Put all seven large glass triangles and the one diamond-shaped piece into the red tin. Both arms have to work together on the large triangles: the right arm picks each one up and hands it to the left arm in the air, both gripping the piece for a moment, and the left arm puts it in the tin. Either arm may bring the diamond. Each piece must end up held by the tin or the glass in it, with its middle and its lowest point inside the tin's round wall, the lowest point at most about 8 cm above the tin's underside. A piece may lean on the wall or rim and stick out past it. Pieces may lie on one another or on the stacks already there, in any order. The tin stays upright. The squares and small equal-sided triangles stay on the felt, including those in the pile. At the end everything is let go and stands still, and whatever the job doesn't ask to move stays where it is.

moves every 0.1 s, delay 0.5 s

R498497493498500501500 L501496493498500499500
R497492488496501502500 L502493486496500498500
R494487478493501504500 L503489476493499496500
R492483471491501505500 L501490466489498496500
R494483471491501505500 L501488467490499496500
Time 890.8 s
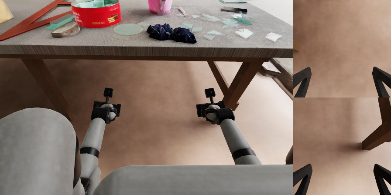C546 R584657386514565575598479501089e574604268 L445658386488566574598519498089e454604269

R494485470491502505500e495506487 L501487467490499496500
R493484469491502505500e493506488 L501487465490498495500e502505485
R490483469491502505500 L503486465490498495500e503505487
R492487479494501504500 L503492475493499496500
R493485480494501504500 L505490476493500496500
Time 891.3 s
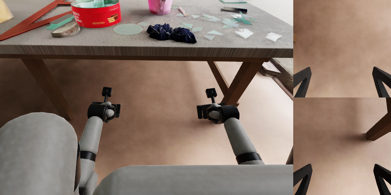C546 R581652376510574566599485502089e575605263 L447652377491574567599513498089e453605264

R493483473491501505500 L503486470490499496500
R490478472492501506500 L504482468490499495500
R492472477493501505500 L504476474492499495500
R493468481497500505500 L505470477494499496500
R502474488496501501500 L499477486496500499500
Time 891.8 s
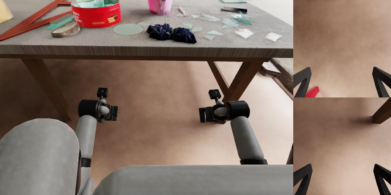C546 R578646362506584554600492502089e574607258 L448645363494583555600507500089e452606258

R506468495497502498500 L496473492497500501500
R501462499501499500500 L500465497500501500500
R499467500499500499500 L502470499499500500500
R502465500 L501469498
R502461500502500499500 L499464498501501499500
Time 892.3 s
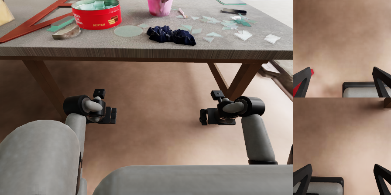C546 R576638350498590544600502502089e578605256 L452636350500589545600500501089e452604255

R500468500499501500500 L502469498499501499500
R501466500500500500500 L500470497497500500500
R501475499498501499500 L501479497
R500467500 L503469499
R501461501502499500500 L502463499501501500500
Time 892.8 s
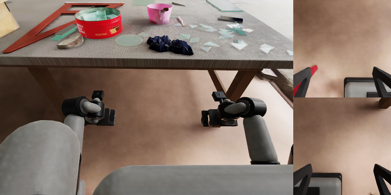C546 R578637347499590543600501502089e581604253 L453636347499590544600500502089e454604253

R500468501499501500500 L501471499499500500500
R501466501500500500500 L500469498
R500475500498501499500 L499479497
R500467500 L501469499
R501461500502500500500 L501463499501501500500
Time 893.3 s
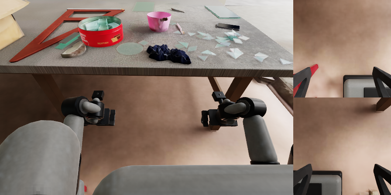C546 R574642349498590543600501502089e577608255 L449640348500590544600500502089e450608254

R500468500499501499500 L501470499499500500500
R502465500 L500468498
R501461500502499500500 L499464498500501500500
R500467500499501500500 L501470499499500501500
R501466500500500499500 L500469498497500501500
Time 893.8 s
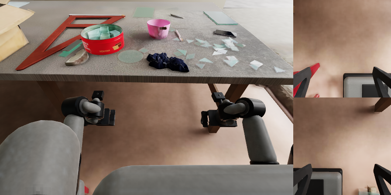C546 R576639348498590543600501502089e579605255 L452637348500590544600500502089e452604254

R500476499497500499500 L501479497497501500500
R499468500 L503469498
R496462500500494499500 L506463499497506501500
R497468501498495498500 L505471499498506501500
R495465502498493498500 L506469500497508502500
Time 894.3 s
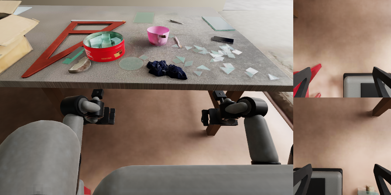C546 R582636346498590544600501501089e584603252 L456635346499589545600500501089e456603252

R489461501496487498500 L511464500496514502500
R488455501496482497500 L515455502496519502500
R489453503496480496500 L514455501496521502500
R490454503496480496500 L513457500495521503500
R491457503497481495500e536446527 L511459501495520504500e464444526
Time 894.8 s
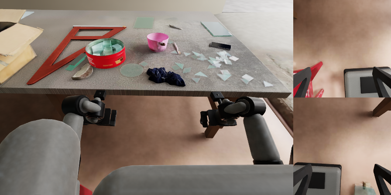C546 R575639347497591541600501507089e583603254 L453638347502591542600500494089e446602254

R489458502496481496500 L512458501496520503500
R489457504497480497500 L511458502496520503500
R489457504497480497500 L511460501496520503500
R495456501499481497500 L502460501498520503500
R500455498500482497500 L489461500499520504500
